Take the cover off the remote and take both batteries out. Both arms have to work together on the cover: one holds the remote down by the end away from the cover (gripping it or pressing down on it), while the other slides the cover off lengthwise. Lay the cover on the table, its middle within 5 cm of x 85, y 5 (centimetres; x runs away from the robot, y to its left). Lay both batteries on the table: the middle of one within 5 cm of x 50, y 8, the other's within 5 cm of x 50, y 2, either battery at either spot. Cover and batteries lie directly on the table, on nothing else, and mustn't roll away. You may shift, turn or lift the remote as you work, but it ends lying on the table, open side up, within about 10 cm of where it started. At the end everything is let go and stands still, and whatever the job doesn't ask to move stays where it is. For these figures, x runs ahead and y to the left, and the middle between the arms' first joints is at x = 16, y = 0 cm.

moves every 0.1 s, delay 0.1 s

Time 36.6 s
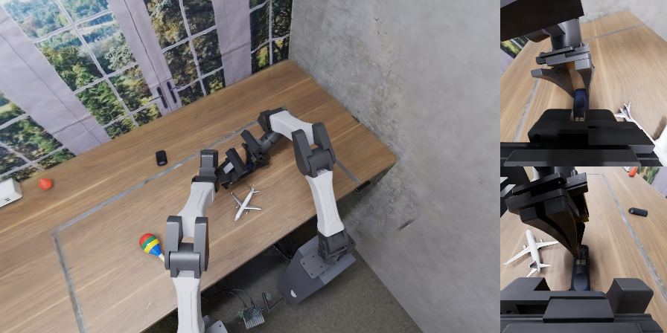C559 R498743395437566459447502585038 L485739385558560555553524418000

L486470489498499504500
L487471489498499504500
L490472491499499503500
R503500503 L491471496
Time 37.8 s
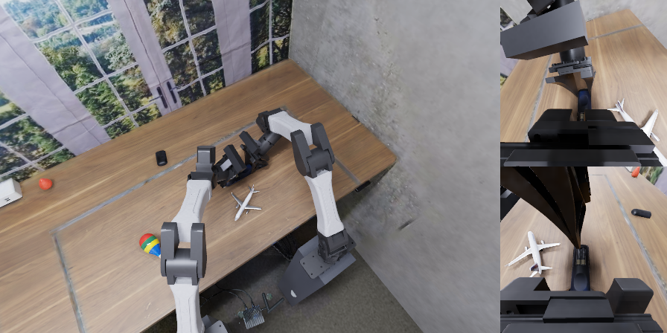C559 R497743393438566457445503584038 L482730382554564555553525419000

R501500502 L502506499
L502506499
L501505499
L502505499
L501505499
L501505499
L501505499
L501505499
L501505499
L502508500496500498510
L503511501492500495510
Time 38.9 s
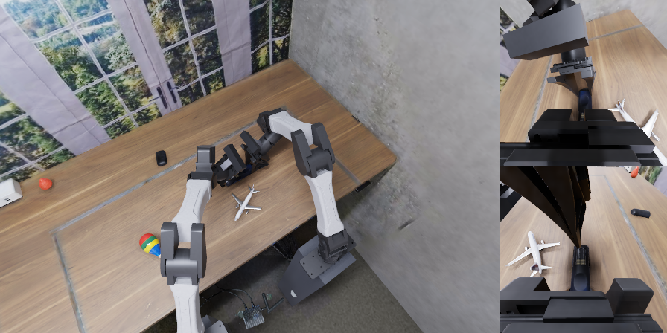C559 R498743393437565457446503584038 L482730382554564555552526419001

L504513503489500493515
L504516502487500492506
L503517496487500492505
L502519493486500492508
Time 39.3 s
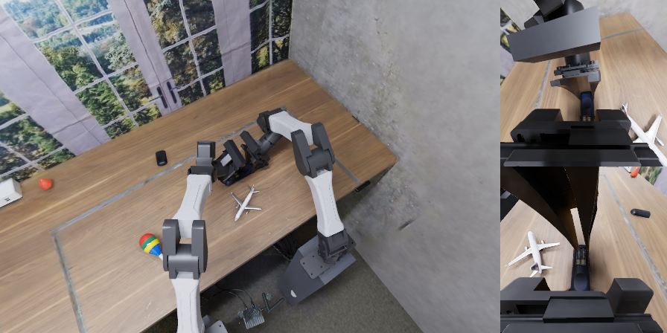C559 R498743393437565457446503584038 L482730385556564552552521418018

L503519493485500491508
L504518496485500491511
L504518496485499490506
L503516493487499492500
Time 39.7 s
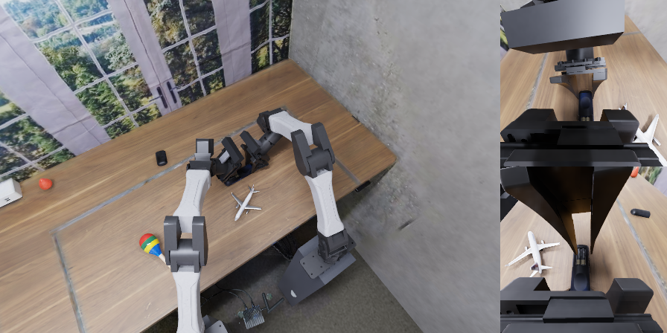C559 R498743393437565457446503584038 L482733386560566546553511416030

L503513491490499494500
L502511492492499495500
L502509495494499496500
L502508496495499496500
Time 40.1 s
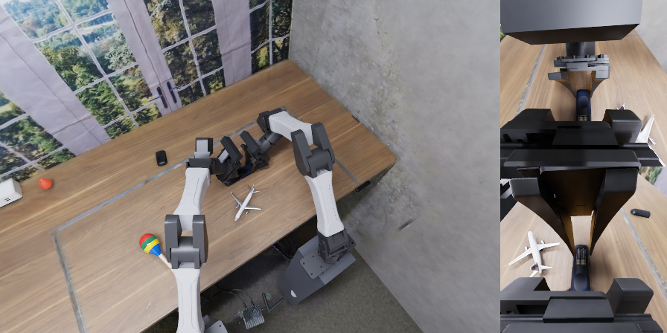C559 R498743393437565457446503584038 L483734385561567543554505416032

L502508497496499496500
L501507498496500497500
L500506499497500498500
L500504499
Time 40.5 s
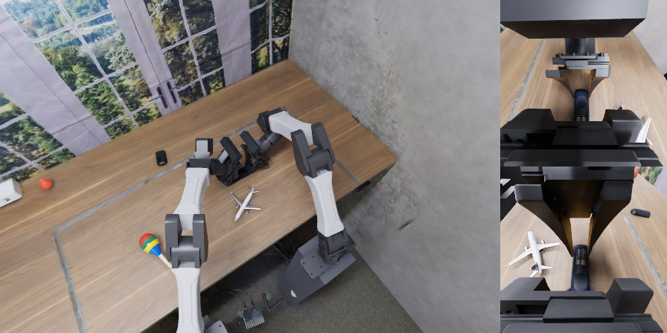C559 R498743393437565457446503584038 L483736385563566541554501416032

L500501499
hold
hold
L500504500
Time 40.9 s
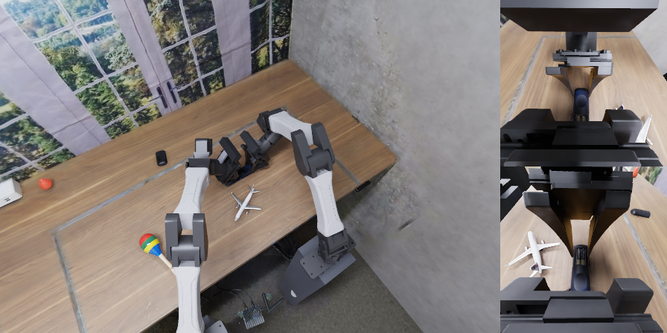C559 R498743393437565457446503584038 L483737384563566540554499416032

L500508500
L500511500
L500511500
L500514500
L500517500
L500519501
L500519502
L500516503
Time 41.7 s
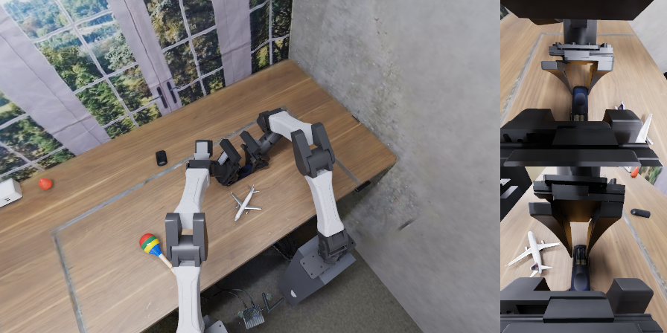C559 R498743393437565457446503584037 L483739383563567539554497416032

L500511504
L500510504503500501500
L500510504503500501500
L500510504503500501500
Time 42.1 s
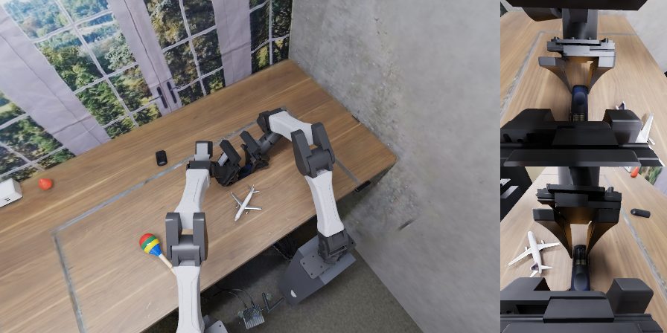C559 R498743393437565458446503584037 L483740383564567539554497416032

L500510504503500501500
L499509504502500502500
L499510503502499503500
L499510503502499503500
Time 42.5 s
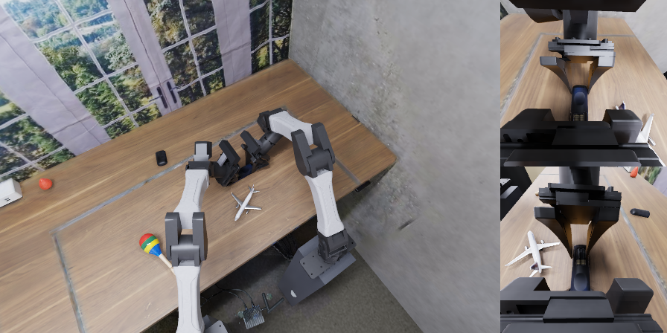C559 R498743394437565458446502584037 L483740384565565539554497416032

L499509503502499503500
L497510502501499503500
L497509501500499503500
L497509501500499503500
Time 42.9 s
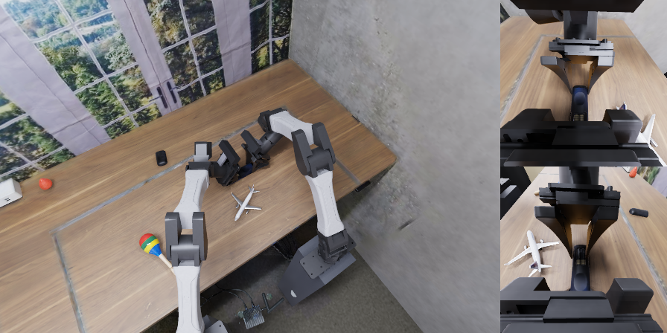C559 R498743394437565458446502584037 L483740384566564540553498415032

L497509501500499503500
L497509501500499503500
L497509501500499503500
L497509501500499503500
L497509501500499503500
L497510501500499503493
L497511501500499503493
L497510499501499504493
L499509497502499504500
L499509497503499505500
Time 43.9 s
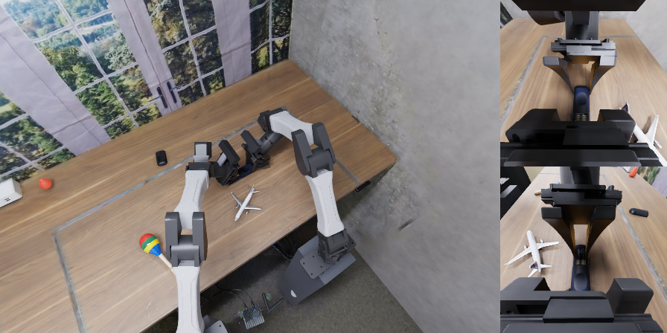C559 R498743394437565458446502584037 L483740385565564542554500416022

L499509497503499506500
L499509497501499506493
L499509497499499505493
L499510497498499505488
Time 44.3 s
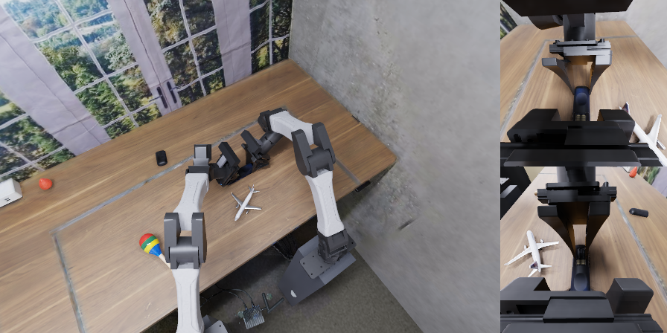C559 R498743394437565458446502584037 L483740385565562545554504416020

L499510496498500505490
L500510496498500505490
L500510495498500505494
L500510496498500505494
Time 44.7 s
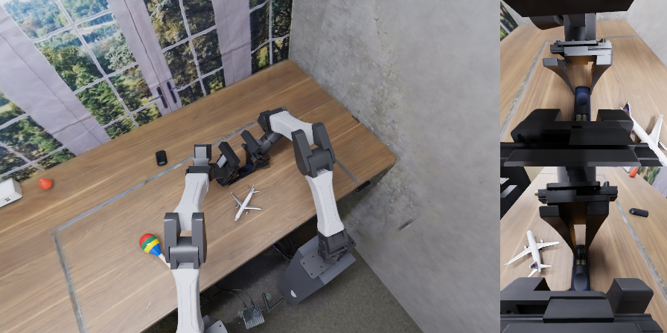C559 R498743394437565458446502584037 L483740385564562545554505416017

L500510495498500505494
L500510495498500505490
L500510496498500505490
L500510495498500505490
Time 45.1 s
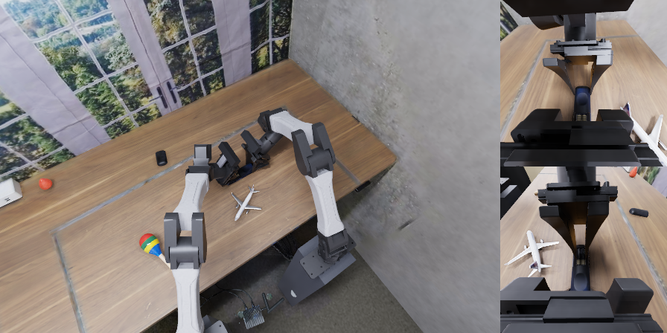C559 R498743394437565458446502584037 L483740385564562545554505416017

L500510495498500505490
L500510495498500505490
L500510495498500505490
L500510495498500505490
L500510495498500505490
L500510496498500505490
L500510495498500505490
L500510495498500505490
L500510495498500505490
L500509495500500506490
L500509495501500507490
L501509495503499508490
L501508495504499509490
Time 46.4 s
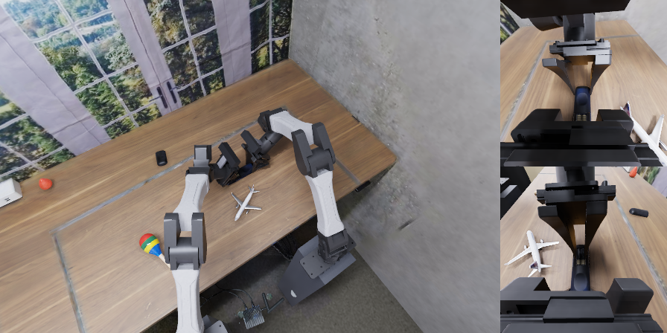C559 R498743394437565458446502584037 L483740385564561546554507416017

L501508495506499511490
L501507495506499511490
L502507495506499511490
L502507495506499511490
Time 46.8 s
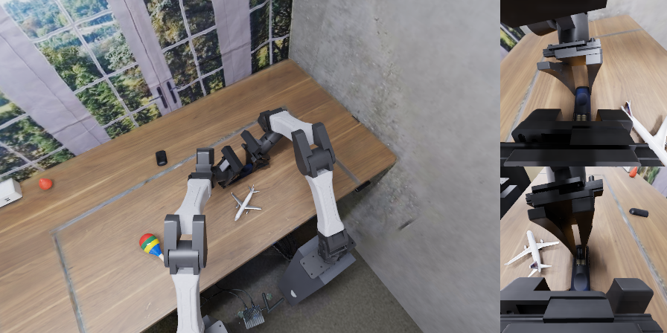C559 R498743394437565458446502584037 L483739385560561552554517418016

L501508496503500509490
L499508499502499507495
L499501499500499505495
L499495498500499505495
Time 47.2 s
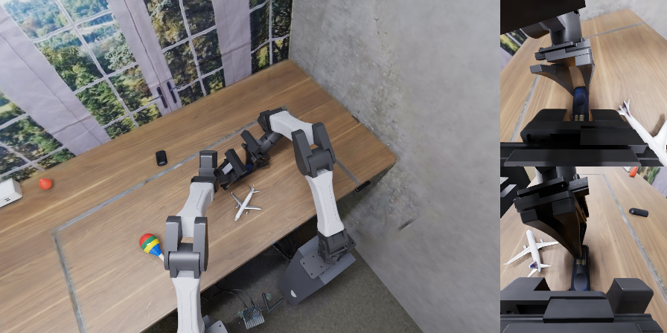C559 R498743394437566459446502584037 L484739384557561554553523418007

L498490498500499505493
L498484497500500505493
L494475495500500504493
L490466492500500504493
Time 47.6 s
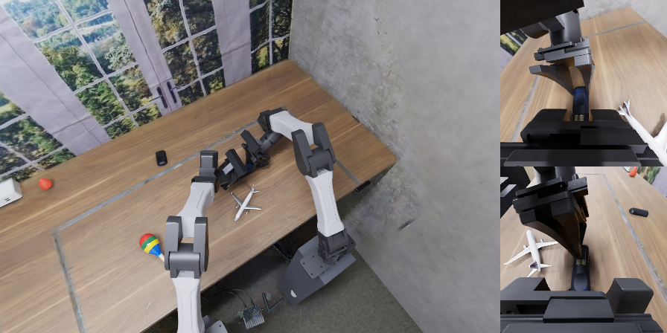C559 R498743395437566459446502584037 L484739384556562555553524419007

L490467492499500503493
L493468492
L494468495
R502500502 L494468496
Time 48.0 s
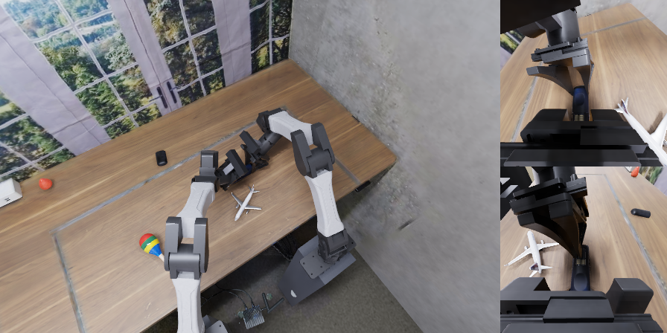C559 R498743394438566458446502584037 L483739383555564554552524418007

R502500502 L494468497
R501501503 L495469498
R501501504 L495472500
R501501504 L498480501
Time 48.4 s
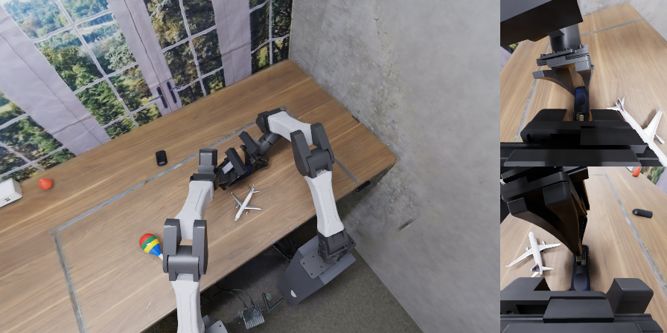C559 R497743393438566457445503584037 L482735382554565553552523418007

R501501504 L502492501
R501500503 L504503499
R500500502 L505507498
L505506499
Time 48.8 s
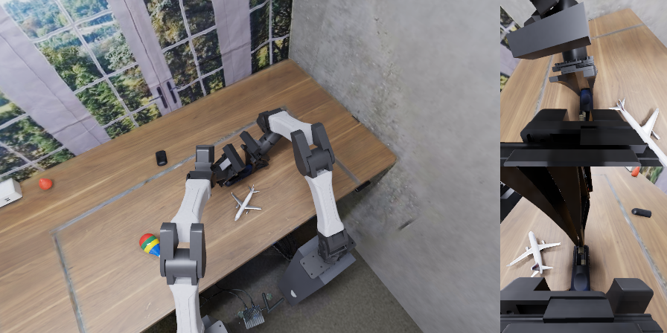C559 R498743393438565457446503584037 L481730382553564555553526419007

L504506499
L503506500
L503506500
L503506500
L502506500
L502506500
L502505500
L499505494500499499493
L495505487500497499493
L492504481500495500493
L490493479501494500493
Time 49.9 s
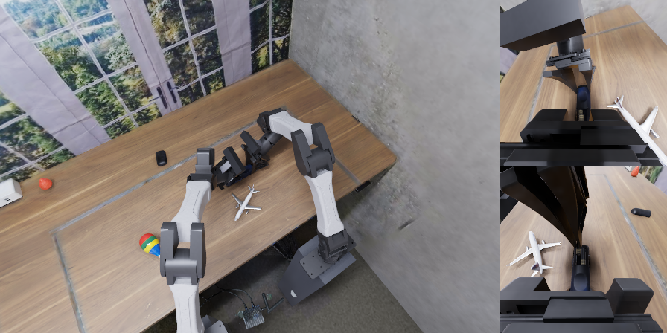C559 R498743393438565457446503584037 L481735379553566553553523418007

L488475485506493500493
L485465491510492500493
L481466491510490501493
L478473489509489501493
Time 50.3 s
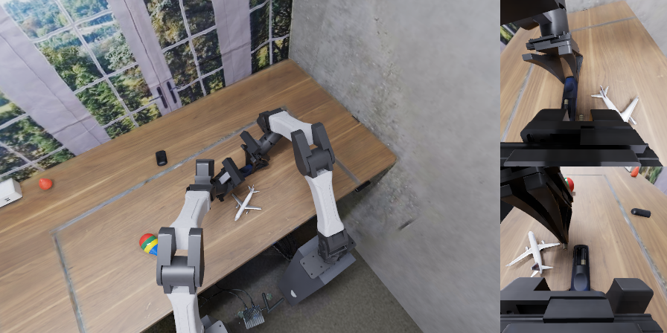C559 R498743393437565457446503584037 L480736370553567552555519419007

L476479485507488502493
L476482482506488502493
L476482482506488502493
L476480482506488501493
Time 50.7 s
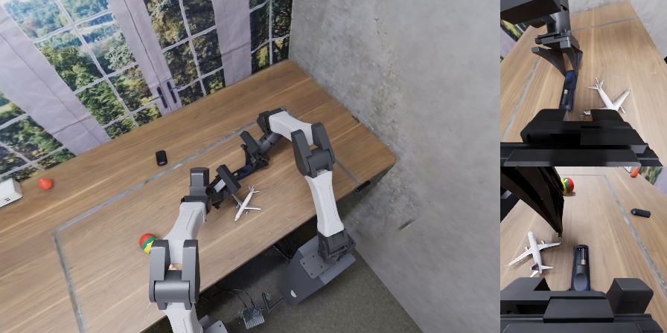C559 R498743393437565457446503584037 L476735362549567556560520423007

L476480482507488501493
L476481481507487502493
L476485480506486502493
L477487480506486502493
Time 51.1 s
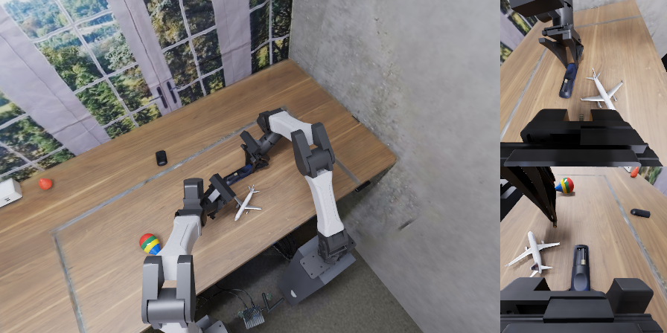C559 R498743393437565457446503584037 L471734353544567560566521428007

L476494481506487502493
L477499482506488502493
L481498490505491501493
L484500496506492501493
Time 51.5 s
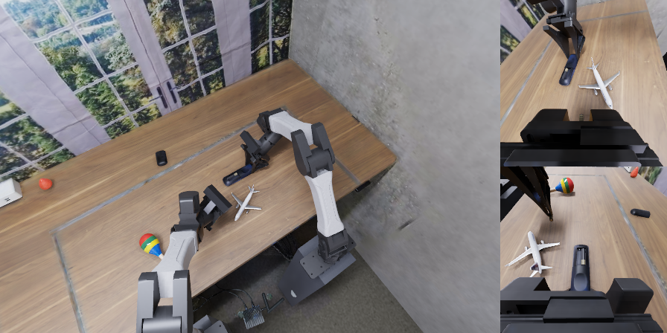C559 R498743393437565457446503584037 L467736345539567563572521434007

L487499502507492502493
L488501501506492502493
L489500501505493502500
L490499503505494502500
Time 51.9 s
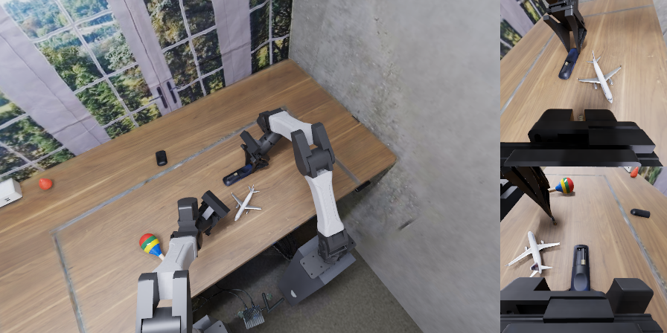C559 R498743393437565458446503584037 L465739343536567565574522436000

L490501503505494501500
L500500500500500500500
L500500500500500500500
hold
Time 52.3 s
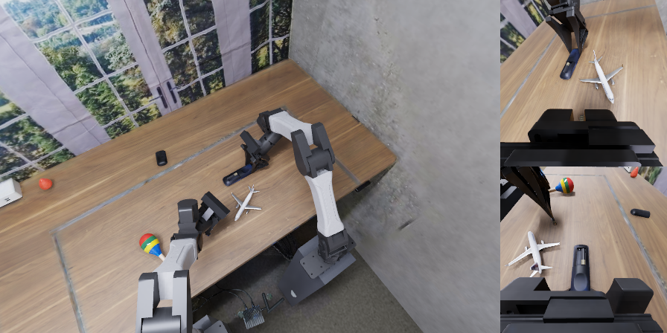C559 R498743393437565458446503584037 L465739343536565567574524437000

hold
L499500500500500500525
L499500500500500500525
L500500500500500500520
hold
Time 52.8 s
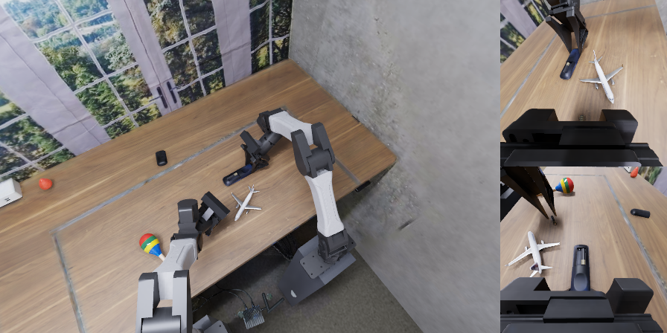C559 R498743393437565458446503584037 L465739343536565567574524437026

hold
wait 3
L500502500500497500500
L500505501500495500500
L500508501501492501500
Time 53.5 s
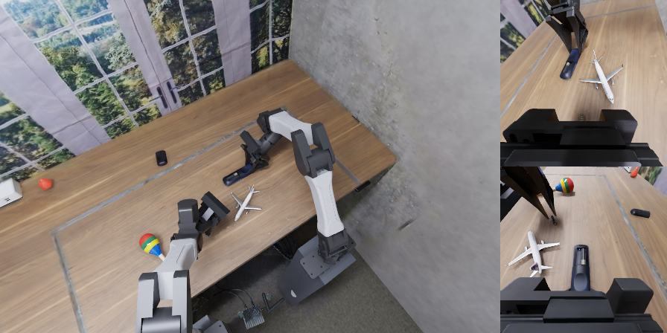C559 R498743393437565458446503584037 L465739343536565567574524438025

L499510501501490501500
L498513500501489501500
L497513500501488502500
L495510501502490502500
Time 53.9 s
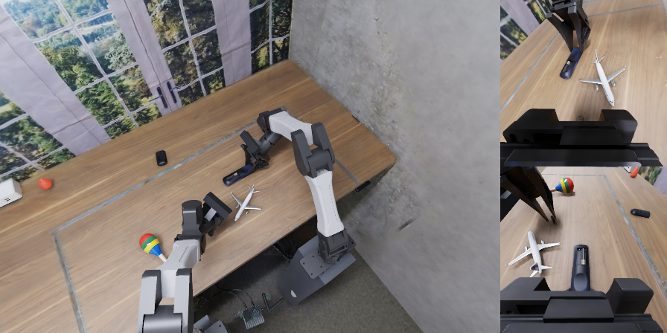C559 R498743393437565458446503584037 L466741343532565569578524442025

L495506501502492501500
L494503501502494501500
L496504500501495501500
L496505498501496501493
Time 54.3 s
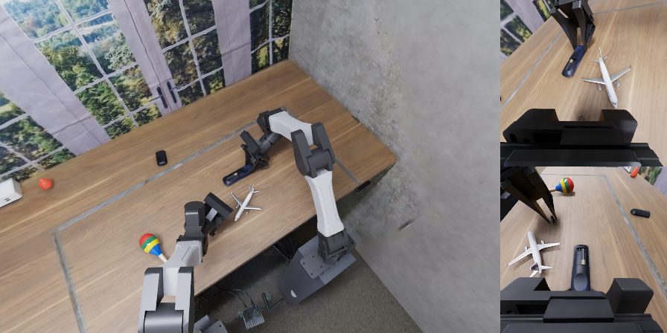C559 R498743393437565458446503584037 L466742344529565571580525445025

L497505498501496501493
L497505498500497501489
L498502500500498501491
L499503499500499500493
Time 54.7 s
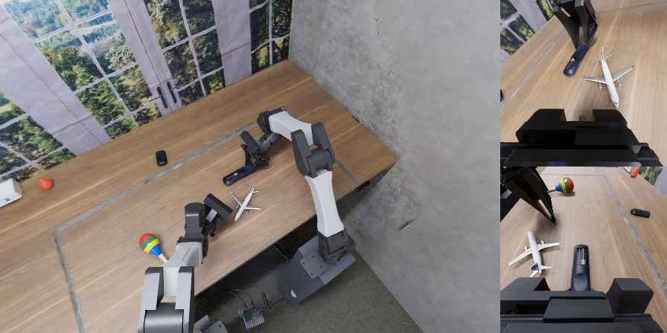C559 R498743393437565458446503584037 L465743344527564572581526447010

L500502498499499500495
L500502498499500500495
L500503498499500500495
L500497498
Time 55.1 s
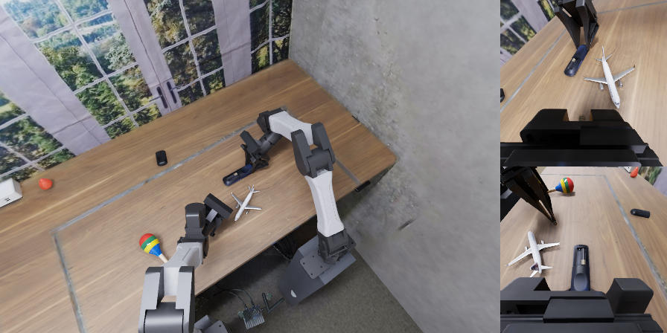C559 R498743393437565458446503584037 L465743344526564573581526448008

L499492498
L495491497
L492490497
L492490497
L491493497
L491495497
L493496497
L495499497
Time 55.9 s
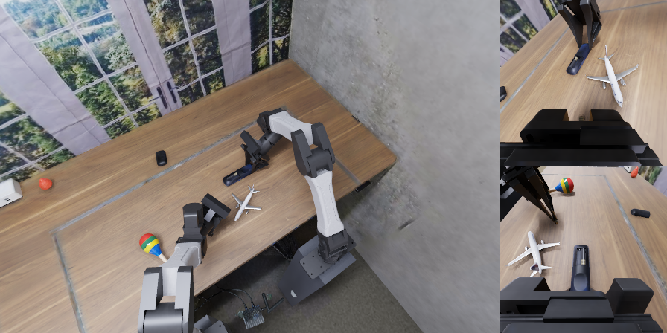C559 R498743393437565458446503584037 L463743344525564573582526449008

L497501497
L499502497
L499502497
L499502497
L499502497
L499502497
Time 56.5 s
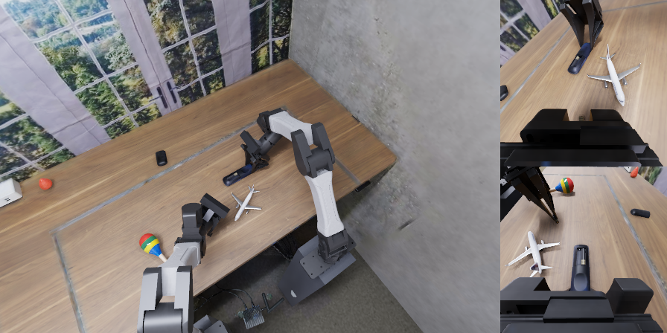C559 R498743393437565458446503584037 L463743344524564573583526450008

L499502497
L499502497
L500502497
L500502497
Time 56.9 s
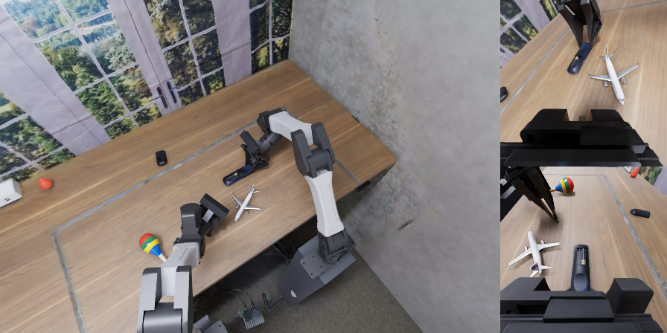C559 R498743393437565458446503584037 L462743344526563573581526448008

L500502497
L500502497
L500502497
L500502497
L500502497
L500502497498499500515
L500501497498499500515
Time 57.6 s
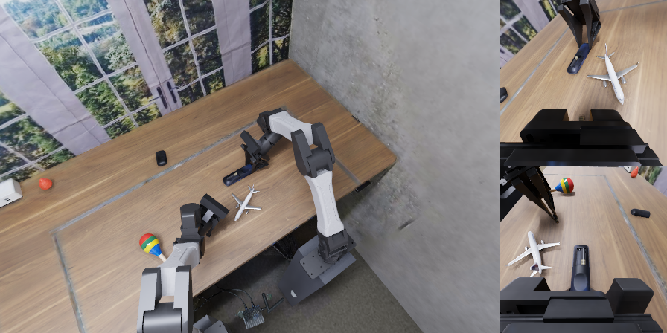C559 R498743393437565458446503584037 L462743344526563573581526448008

L500493498498499500513
L504485498
L506477501498502499500
L506469506499503499500
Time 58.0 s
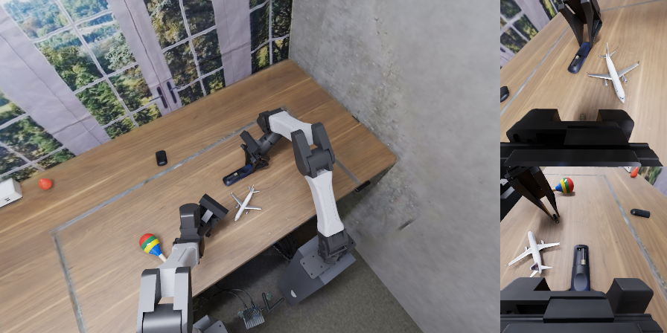C559 R498743393437565458446503584037 L462742343525565572581526448022

L508460516502505499500
L510451525505506499500
L512449535509508500500
L513452539510509500500
